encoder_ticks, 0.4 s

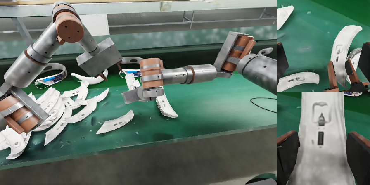R joints -7 82 14 -101 35 105 80, 606 -85 98, 74 5 -67, 16 -98 10, 46. L joints -158 -98 137 -84 -40 105 -91, 651 15 192, 30 -32 -90, 19 -90 39, 71. Torso joints 333. Base. Head -10 43. Camera 149 -15 532, 72 -13 -68, -18 -98 0
1964,2982,2202,897,2449,3245,2953,46,245,931,3608,1097,1587,3243,1013,71,333,0,0,2048,1931,2537

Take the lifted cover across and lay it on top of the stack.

2072,2824,2092,689,2598,3202,3182,44,245,931,3608,1097,1588,3243,1013,72,333,0,0,2048,1932,2536
